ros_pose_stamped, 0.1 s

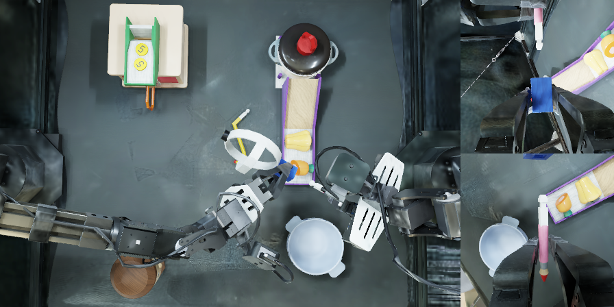R -35 -190 189, 7 41 -91, 88 -46 -14, 9. L 9 -95 204, 49 -78 -38, -27 28 -92, 22. Camera -3 1 854, 6 -1 -100, 0 -100 1
right_pose: {position: {x: -0.0348, y: -0.1901, z: 0.1893}, orientation: {x: -0.843, y: -0.495, z: -0.137, w: 0.161}}
right_gripper: {position: 0.0095}
left_pose: {position: {x: 0.0087, y: -0.0954, z: 0.2036}, orientation: {x: -0.260, y: 0.790, z: -0.539, w: 0.133}}
left_gripper: {position: 0.0219}

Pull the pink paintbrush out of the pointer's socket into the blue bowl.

right_pose: {position: {x: -0.0353, y: -0.1890, z: 0.1891}, orientation: {x: -0.843, y: -0.495, z: -0.136, w: 0.161}}
right_gripper: {position: 0.0000}
left_pose: {position: {x: 0.0106, y: -0.0952, z: 0.2035}, orientation: {x: -0.260, y: 0.790, z: -0.539, w: 0.133}}
left_gripper: {position: 0.0000}
